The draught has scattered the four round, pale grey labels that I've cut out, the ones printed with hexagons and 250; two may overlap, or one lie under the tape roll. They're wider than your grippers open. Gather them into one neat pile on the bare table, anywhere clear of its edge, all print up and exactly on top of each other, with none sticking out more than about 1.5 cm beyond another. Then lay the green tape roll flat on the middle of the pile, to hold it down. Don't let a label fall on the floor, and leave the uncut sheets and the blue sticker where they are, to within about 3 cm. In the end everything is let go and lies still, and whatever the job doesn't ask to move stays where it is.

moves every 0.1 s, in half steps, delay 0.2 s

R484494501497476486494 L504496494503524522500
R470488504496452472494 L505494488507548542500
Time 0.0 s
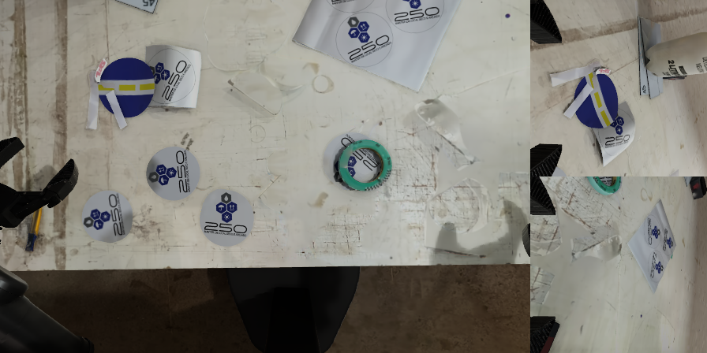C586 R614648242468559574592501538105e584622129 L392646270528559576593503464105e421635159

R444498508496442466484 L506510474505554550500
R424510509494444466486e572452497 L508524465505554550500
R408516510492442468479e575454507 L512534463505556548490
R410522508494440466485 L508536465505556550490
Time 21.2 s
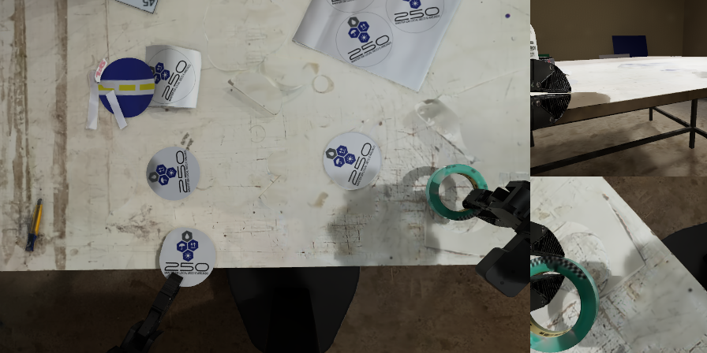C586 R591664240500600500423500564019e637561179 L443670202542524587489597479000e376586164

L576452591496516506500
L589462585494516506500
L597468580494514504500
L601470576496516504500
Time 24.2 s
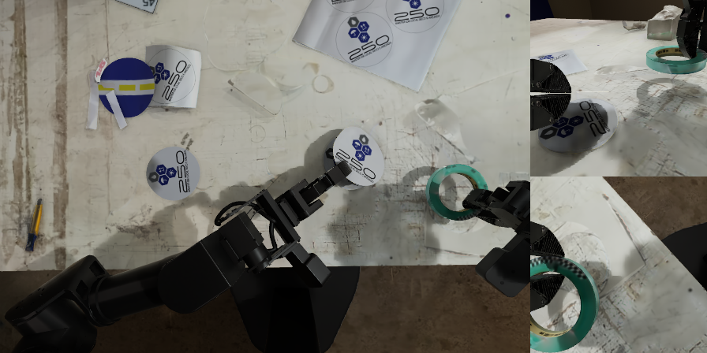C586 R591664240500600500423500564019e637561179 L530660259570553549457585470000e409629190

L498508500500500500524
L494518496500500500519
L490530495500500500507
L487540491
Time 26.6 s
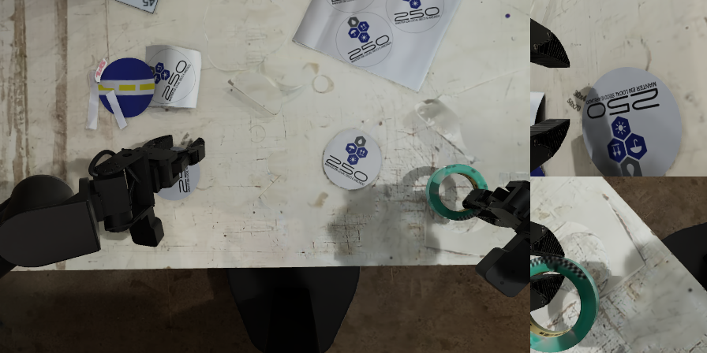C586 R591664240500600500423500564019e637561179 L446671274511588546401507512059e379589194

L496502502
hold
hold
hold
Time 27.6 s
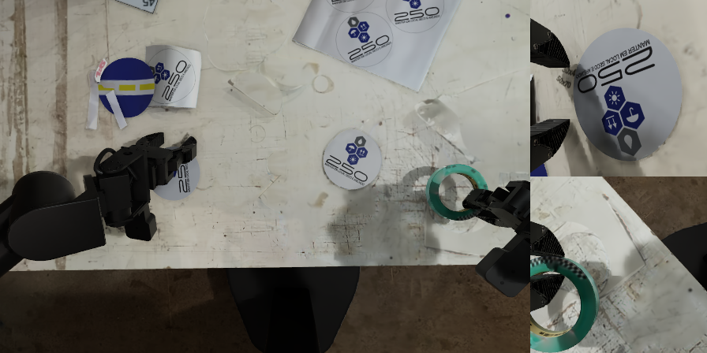C586 R591664240500600500423500564019e637561179 L441676276506588547401500514059e380590194

L500504474
L500504464
L501504452
L502504442
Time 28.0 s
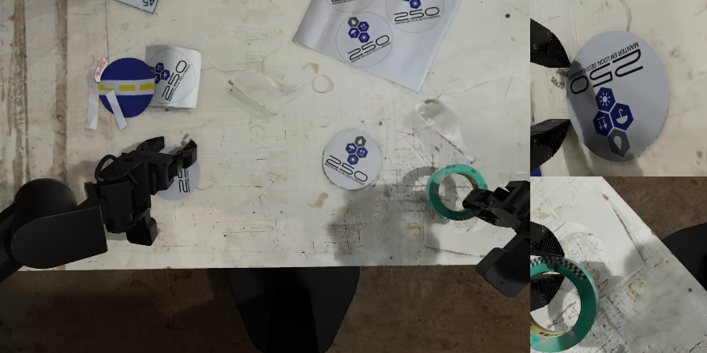C586 R591664240500600500423500564019e637561179 L441676273506588547401500514059e379589192

L502504438
L502504438
L502504438
L502504438
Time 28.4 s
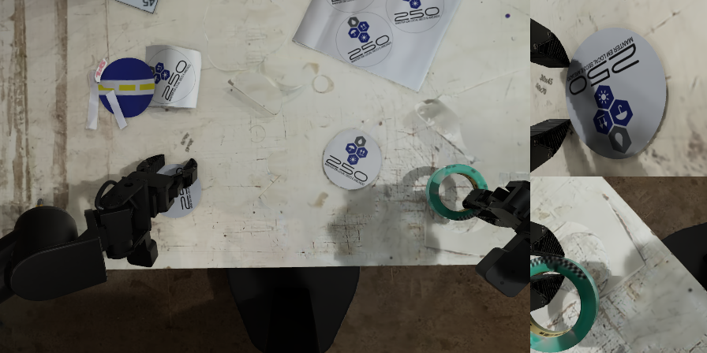C586 R591664240500600500423500564019e637561179 L441676262507588547401500514059e376584187

L502504438
L502504438
L502504436
L502504436
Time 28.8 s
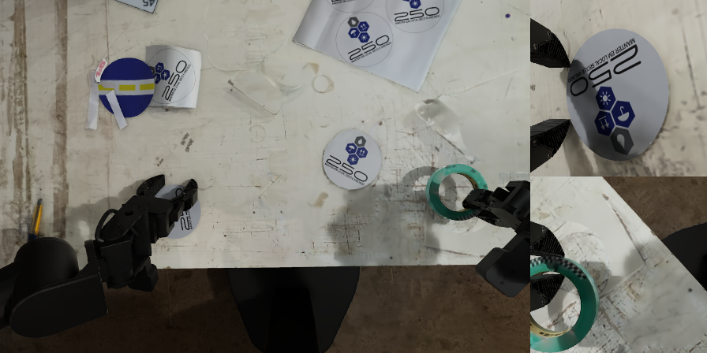C586 R591664240500600500423500564019e637561179 L441676251507588548401500514060e374577183

L502504436
L502504436
L502504438
L502504436
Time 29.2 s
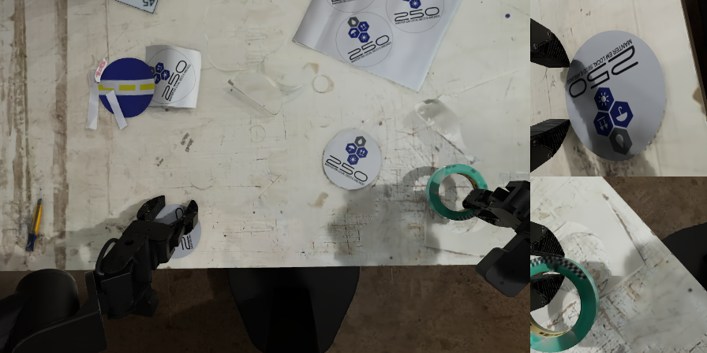C586 R591664240500600500423500564019e637561179 L442676240507588548401500514060e373572180

L501504446
L501504456
L500490474
L499476486
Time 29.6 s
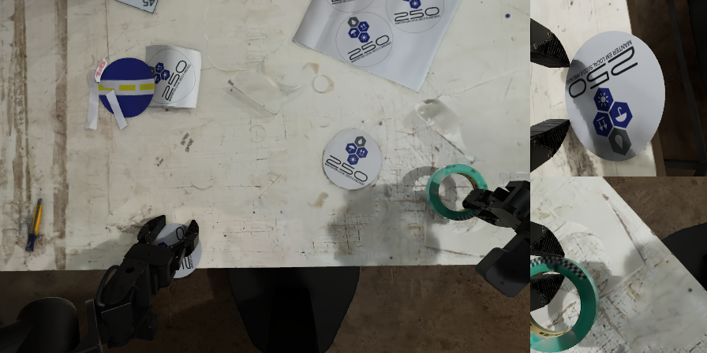C586 R591664240500600500423500564019e637561179 L442676229507588548401500514060e373567178

L495466478502480474495
L492462460505460448495
L474482430498454442490e510432501
L471494424498452442492e504478506
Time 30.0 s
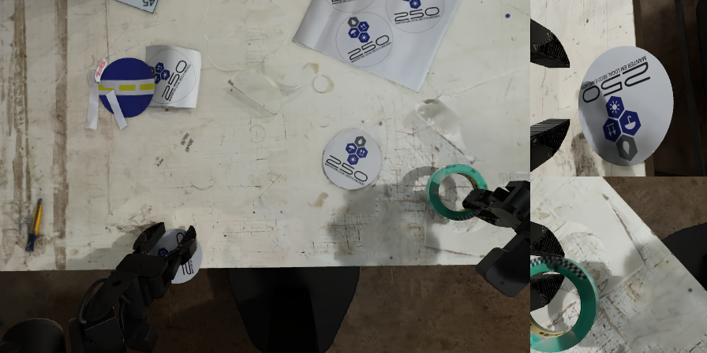C586 R591664240500600500423500564019e637561179 L443670226515585550401515505058e373559176

L467504418498454444489
L471506420498454442493
L473508424500454442490
L475508427500454442493
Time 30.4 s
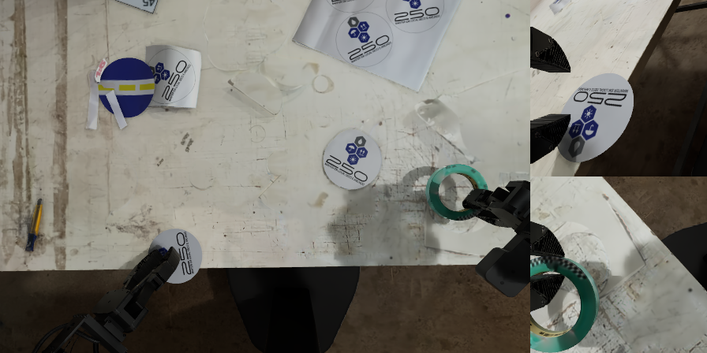C586 R591664240500600500423500564019e637561179 L439667214533572561422557475047e374554175

L478512429502452440489
L480514435504450436492
L488510461501470460495
L493506488501490488500
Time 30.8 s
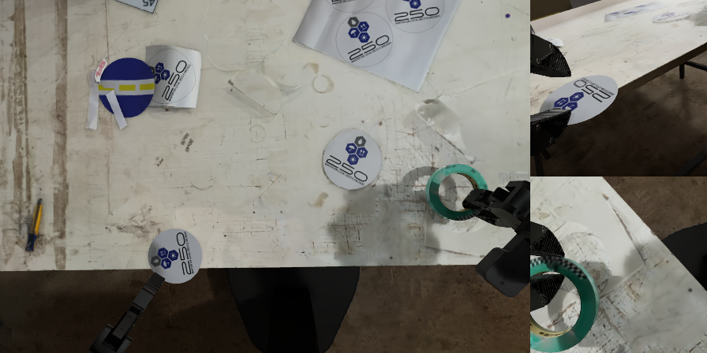C586 R591664240500600500423500564019e637561179 L434668200539555574464583457036e373562172

hold
hold
hold
hold
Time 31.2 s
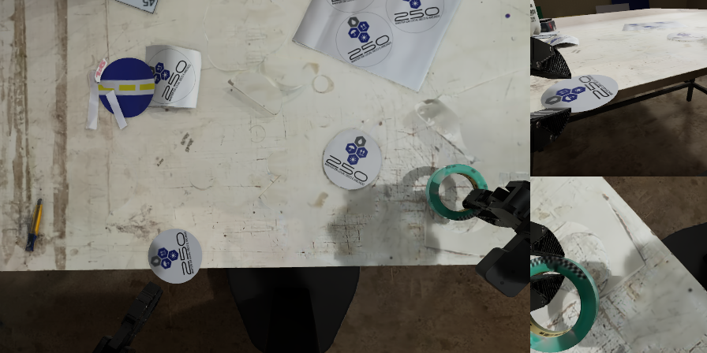C586 R591664240500600500423500564019e637561179 L433669197538550578478587455033e373569170

L508516499516486493500
L516530497529472488500
L520536497533484486500
L512530505533498486500
L505520522520500495500
L510508531
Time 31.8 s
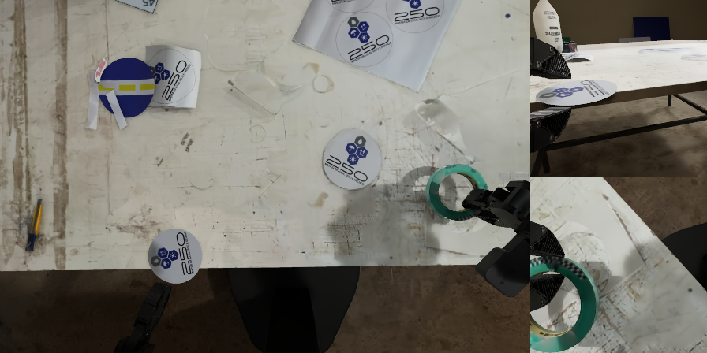C586 R591664240500600500423500564019e637561179 L435673197531530590491596472033e376588168

L508500526
L505498516
L502494506500500500467e497488490
L500486504500500500467e495484488
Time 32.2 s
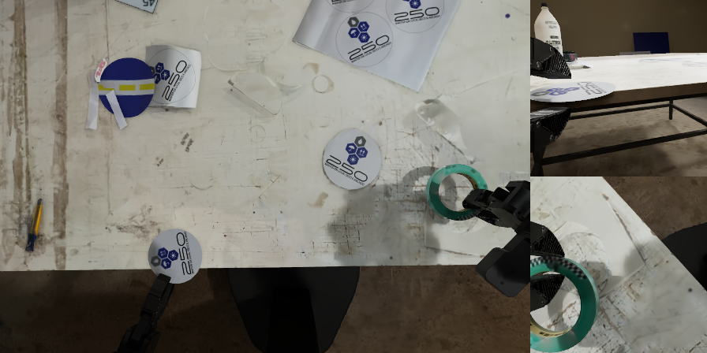C586 R591664240500600500423500564019e637561179 L436675201531524592492597477033e378592168

L496484498500500500478
L500484500
L500482500
L498478498
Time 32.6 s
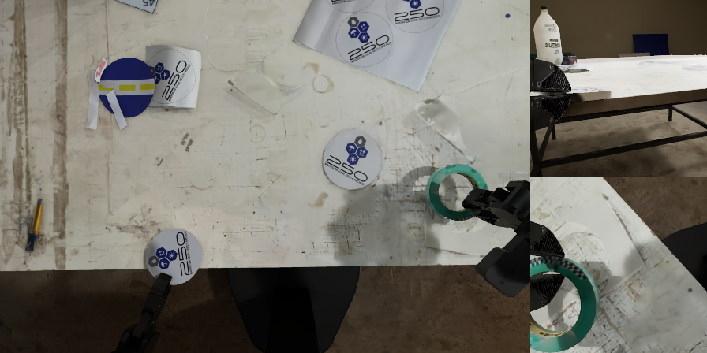C586 R591664240500600500423500564019e637561179 L437673202532524592492597478001e377590167

L528466536494508502500
L561456578492518504500
L586452593494520504500
L598460586494520506500
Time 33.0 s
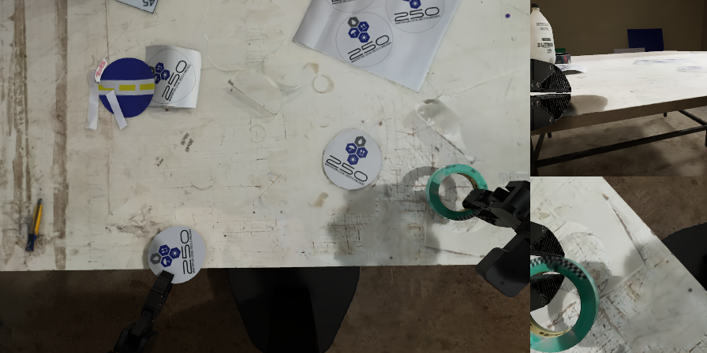C586 R591664240500600500423500564019e637561179 L441668207536528589489596475000e376586168

L605466580494518504500
L607468577494518504500
L613470573496520504500
L615472573496520502500
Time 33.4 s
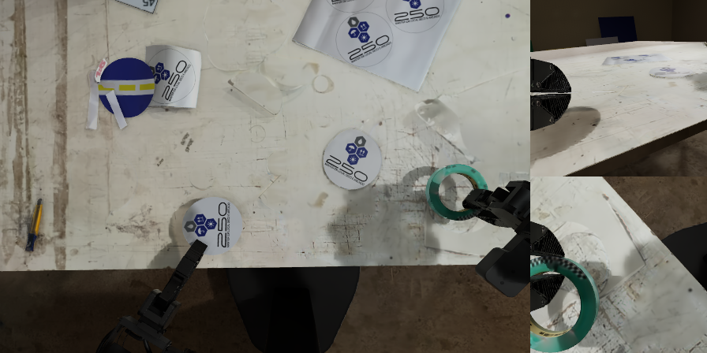C586 R591664240500600500423500564019e637561179 L462662223547536581480593470000e375584171

L617474573496520502500
L621472573496520504500e531578522
L621472573496520504500e542588527
L617474573496518502500
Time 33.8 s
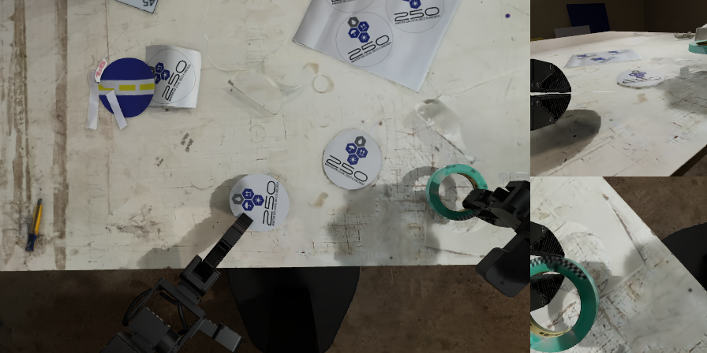C586 R591664240500600500423500564019e637561179 L486659236557543570471590468000e379595177

L617480571496520504500
L619480571498520504500
L606484565498518504500
L596490558498516502500
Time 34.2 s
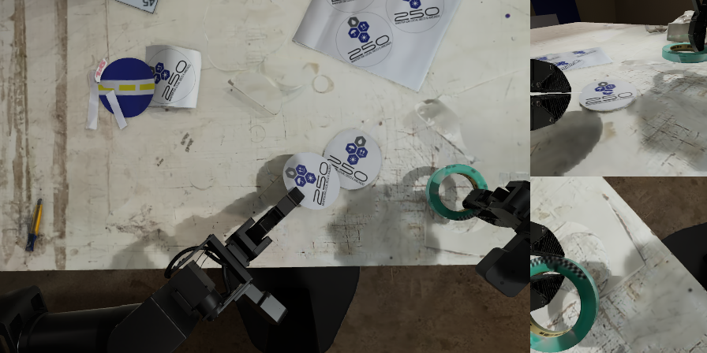C586 R591664240500600500423500564019e637561179 L511657248565550558462587467000e390612186

L571498544498510502500e559534546
L550504533498508502500e546524531
L523504517
L503500512
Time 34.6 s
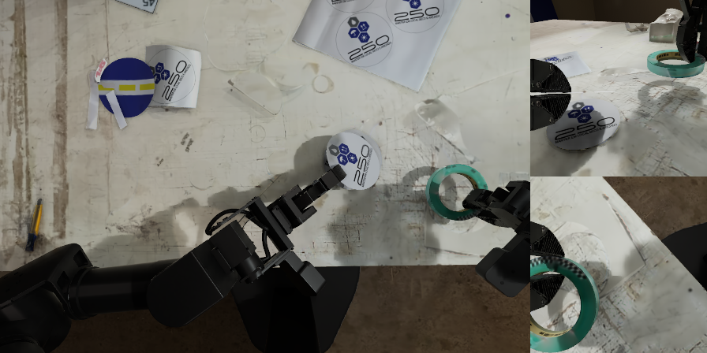C586 R591664240500600500423500564019e637561179 L529656258569553549457585469000e403622199

L500500502
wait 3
L498512500
L496526498
L496528496
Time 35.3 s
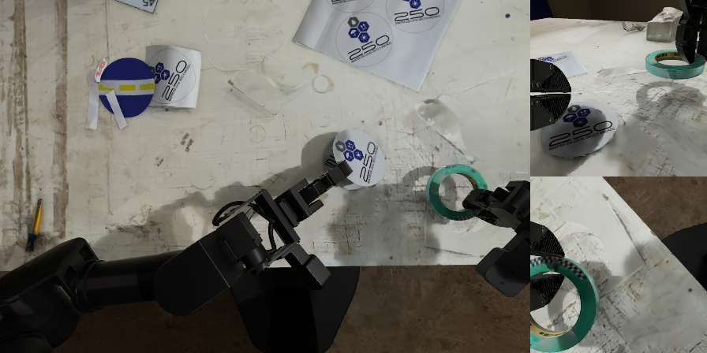C586 R591664240500600500423500564019e637561179 L530657259570553548457585469000e405623200

L498522496
L498512498500500502524
L500510496500500502524
L496520492500500500519
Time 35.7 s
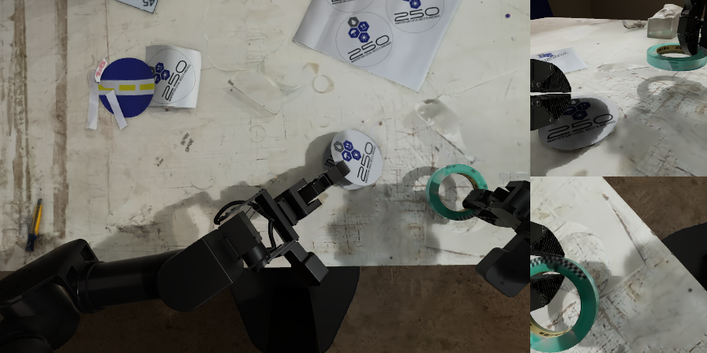C586 R591664240500600500423500564019e637561179 L530661259570553549457585470002e405623199

L491532491500500500507
L487540489
L487540489
L483532487
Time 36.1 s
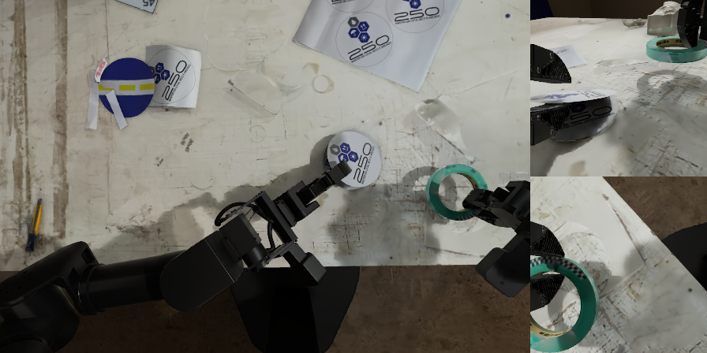C586 R591664240500600500423500564019e637561179 L529664259570552549457585470023e405623198

L479524483
R475498510 L473512480
R449498519 L468502474
R406494536 L444470471494496504500
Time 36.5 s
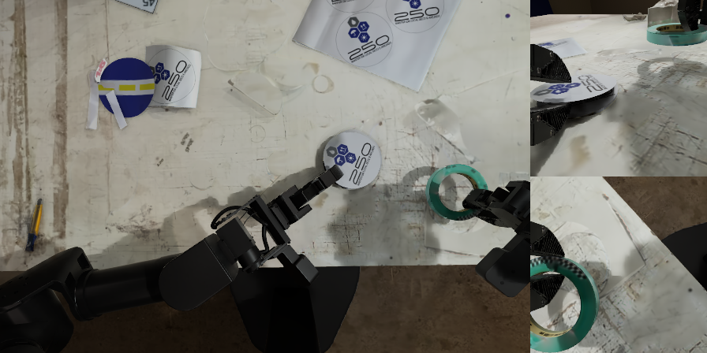C586 R591664240501600499424501564019e637563180 L526669256569553549457585470023e402622195

R381492548 L420442471491490509500
R363494553502498504490 L404438472491488511500
R365498553 L394454467491490511500
R381504546 L388468465491490511521e427402449
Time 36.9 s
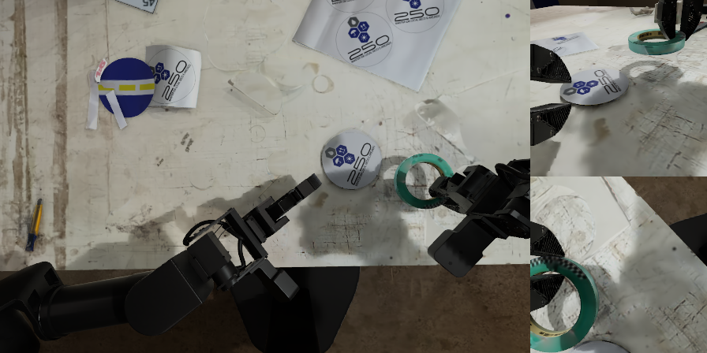C586 R573663247502600499424503565019e633582190 L512663251564558550454581464023e392613190

R394508539 L386474465491488511521e435386450
R426516529 L396480466491490511533
R449522519 L408484470493492510523
R481514509 L431486478495494508522
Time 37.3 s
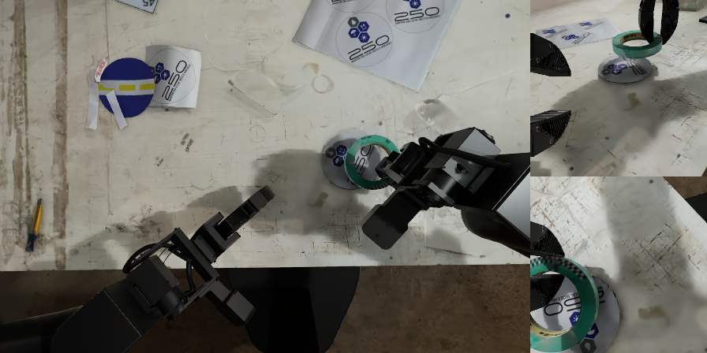C586 R550665255501600499423501564019e621602204 L489656245556566550452575455043e379593182

R494504504e505482514 L447492481494494506513
Re509478511 L473496492498496502508
R506498504 L492500495
L500502496
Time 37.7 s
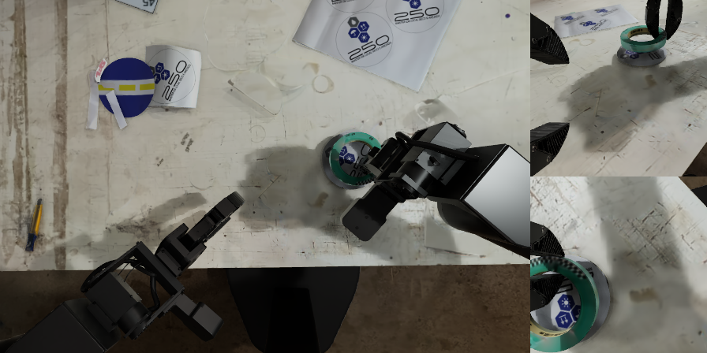C586 R545667257500600499423501564019e617605209 L476654241550570550450571450068e373574179

hold
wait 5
R498506498
R496514498
R498524498
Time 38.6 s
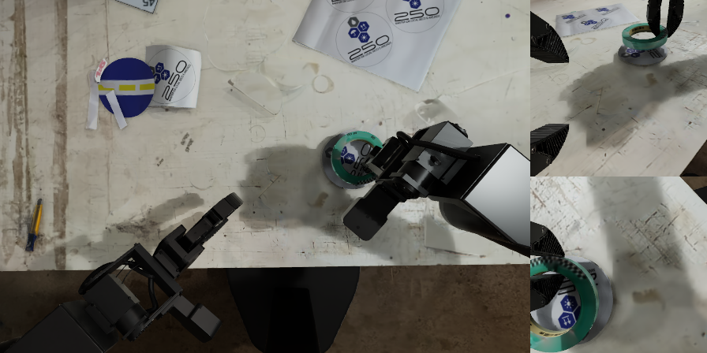C586 R546667257500600499423501564019e617604209 L476654240550571550450571450070e373573179

R498530498e502494504
R500526498e504490506
R504518500
R504510500500500500514
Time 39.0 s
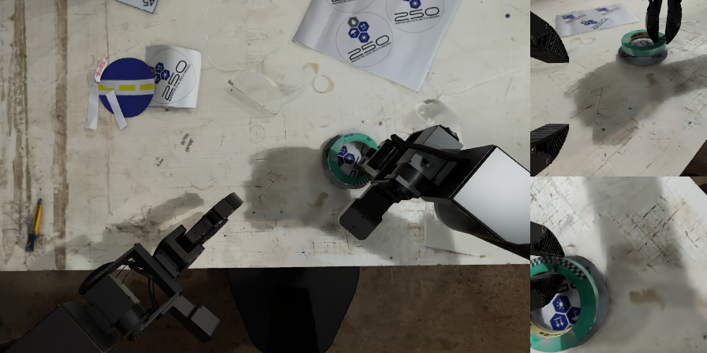C586 R545671257500600499423500564019e617604209 L476654240550571550450571450070e373573179

R502506502500500500512
R502502500500500500521
R500496498500500500515e504484508
R500486498500500500510e507480510
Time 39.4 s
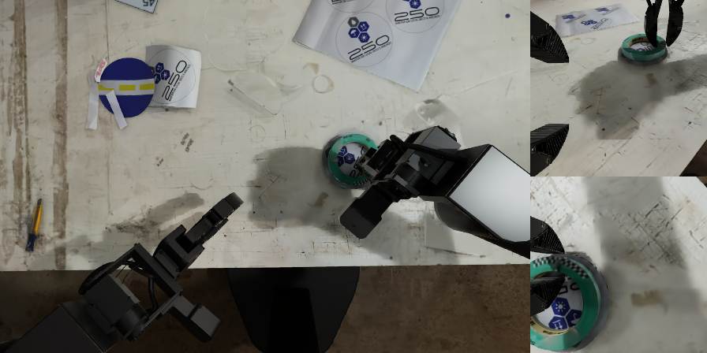C586 R545673257500600500423500564029e617603210 L476654240550571550450571450070e373573179

R502476502
R502468502
R500458502
R524430495
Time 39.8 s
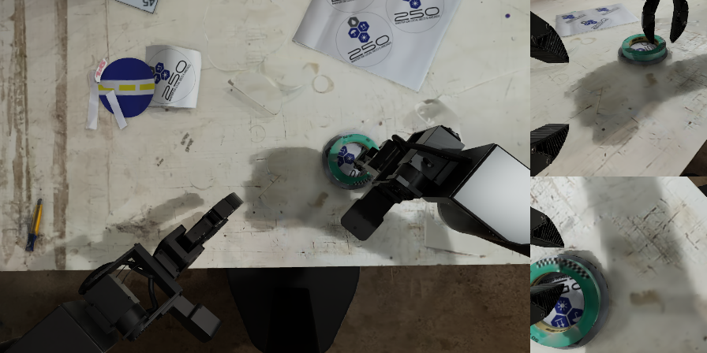C586 R545670256500600499423501564041e619599211 L476654240550571550450571450070e373573179

R547406483e547434477
R567416482504500500518e556422458
R573436479504500500518
R561460480502500498523
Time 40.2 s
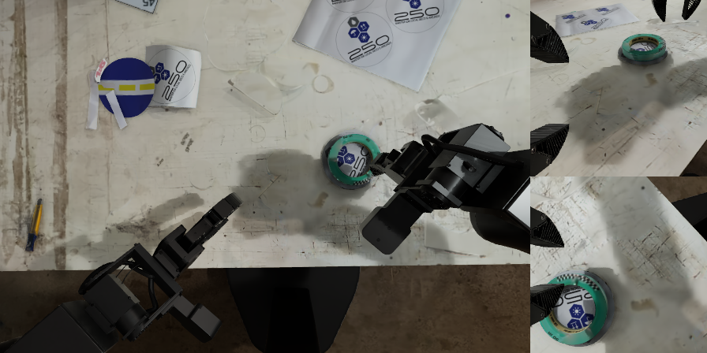C586 R552656253500600498423501564044e624592208 L476654240550571550450571450070e373573179

R547472487502500498515
R522488493502500500509
R508496501
hold
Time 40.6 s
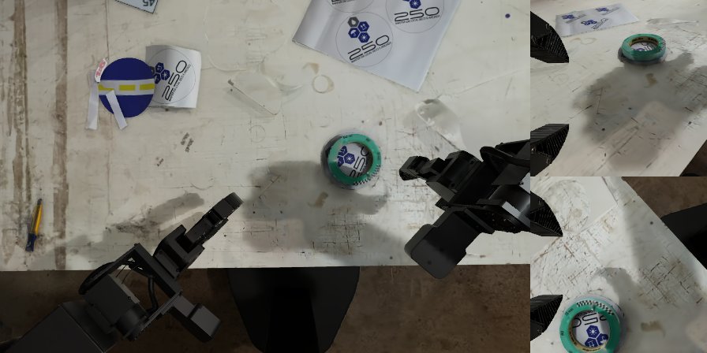C586 R562648249500600499423501564067e632581199 L476654240550571550450571450070e373573179

hold
hold
hold
hold
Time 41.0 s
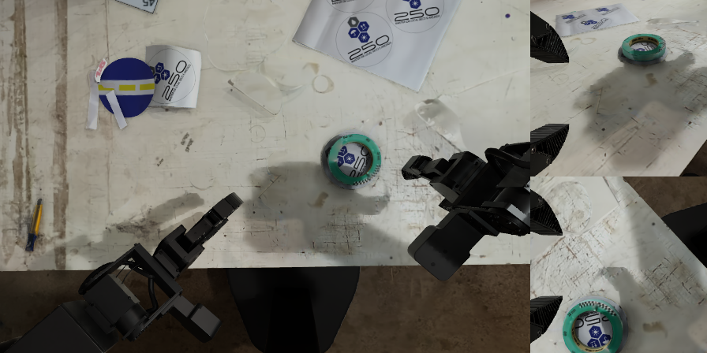C586 R563648249500600500423500564069e632580198 L476654240550571550450571450070e373573179

hold
hold
hold
hold
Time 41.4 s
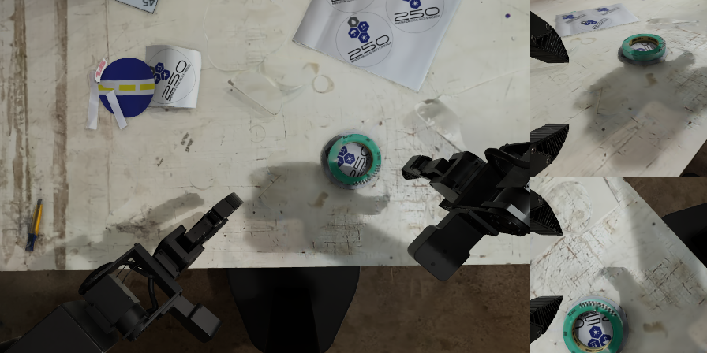C586 R563648249500600500423500564069e632580198 L476654240550571550450571450070e373573179

hold
hold
hold
hold
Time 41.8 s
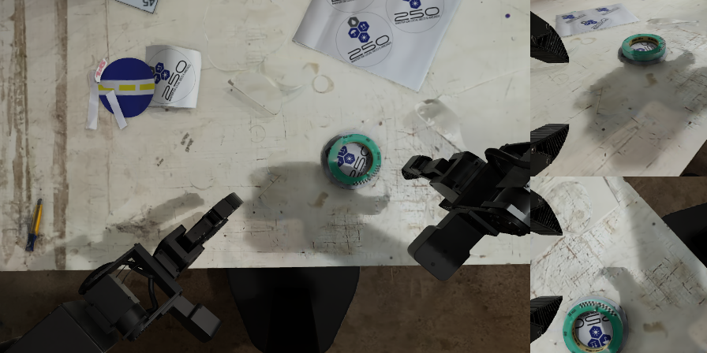C586 R563648249500600500423500564069e632580198 L476654240550571550450571450070e373573179

done
